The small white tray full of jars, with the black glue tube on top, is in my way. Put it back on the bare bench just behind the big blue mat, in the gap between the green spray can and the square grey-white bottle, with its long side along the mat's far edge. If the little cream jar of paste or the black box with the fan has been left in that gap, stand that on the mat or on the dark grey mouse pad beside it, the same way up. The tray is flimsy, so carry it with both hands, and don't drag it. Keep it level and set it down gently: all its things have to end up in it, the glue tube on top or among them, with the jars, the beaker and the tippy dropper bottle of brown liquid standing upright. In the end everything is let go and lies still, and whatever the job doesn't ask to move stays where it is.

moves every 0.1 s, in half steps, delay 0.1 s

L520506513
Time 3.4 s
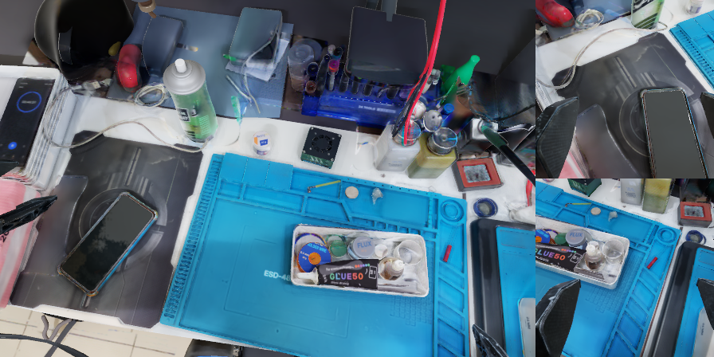C568 R571612252483560578598499522083e568609185 L418619296553558562577496437082e413609230

L543512525
L581526545500504500494
L607538555498506500494
L624550558496508499492
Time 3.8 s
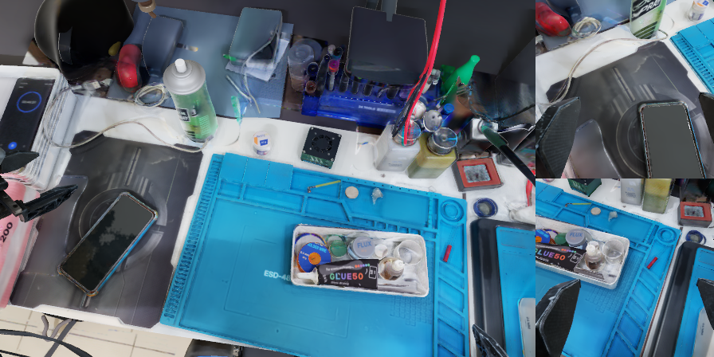C568 R571612252483560578598499522083e568609185 L426620302553557563577498437079e414610233

L629558553494508499495
L632566549492506499493e520518559
L631568545492504501495e530526566
L632570538492504501492
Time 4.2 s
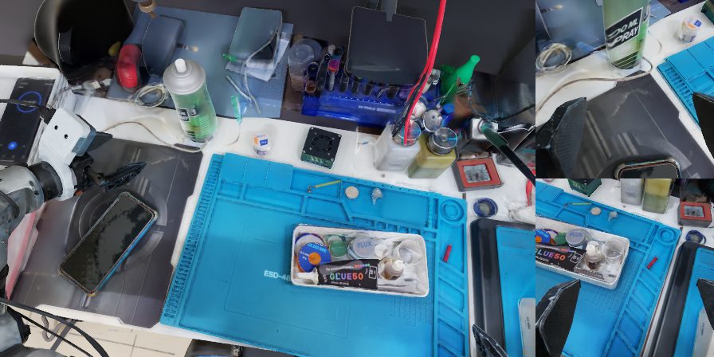C568 R571612252483560578598499522083e568609185 L448627313555556562575499434070e417614244

L634568536494504501494
L632564534496502503495
L630558535
L627550533501498506500
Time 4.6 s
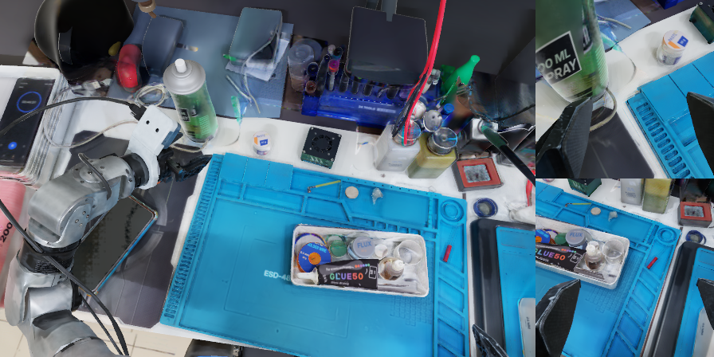C568 R571612252483560578598499522083e568609185 L472638320557557559574496433063e428623257

L620544536503496508500
L594530531503496508500
L569518527505496505500
L537502516507498503500
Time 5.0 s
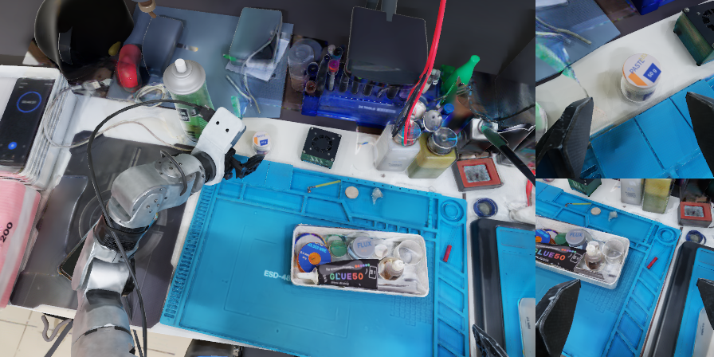C568 R571612252483560578598499522083e568609185 L491647325555559559575497434062e442629265

L520492509506500501500
L509484507506502501500
L511482504506502499500
L511482504506502499500
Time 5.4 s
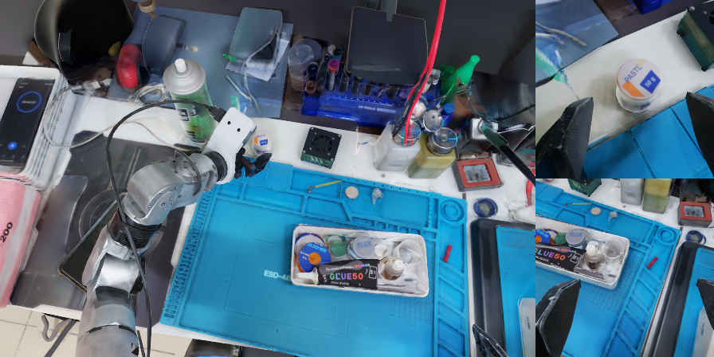C568 R571612252483560578598499522083e568609185 L493649326553560560576498435062e445630266

L511480504506502499500
L511484502506502497500
L508490501
L506494499
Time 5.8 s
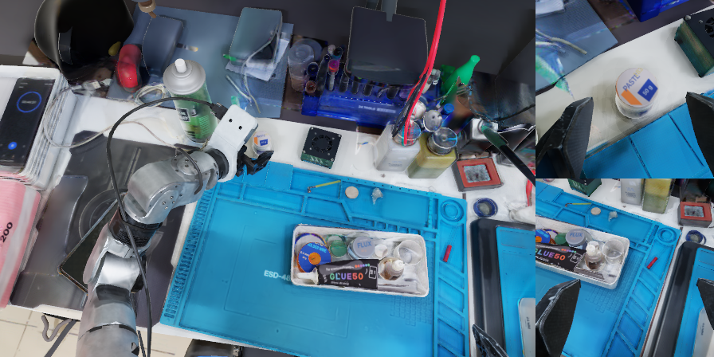C568 R571612252483560578598499522083e568609185 L494647327553558561576499435062e445629267

hold
hold
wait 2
L506516511
L512530524
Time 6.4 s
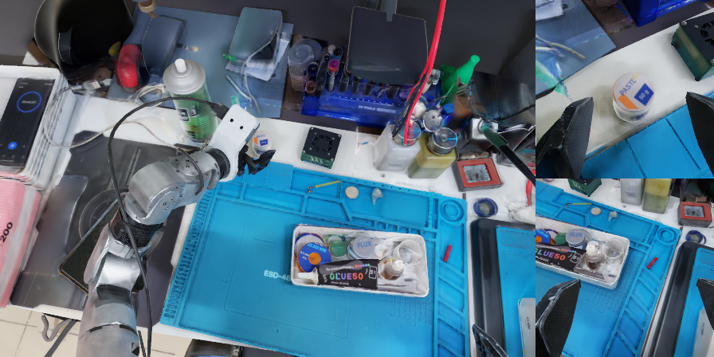C568 R571612252483560578598499522083e568609185 L495646327554557562576499435062e445629267

L513540528
L512538524
L507522515500500502462
L503510508500500502462
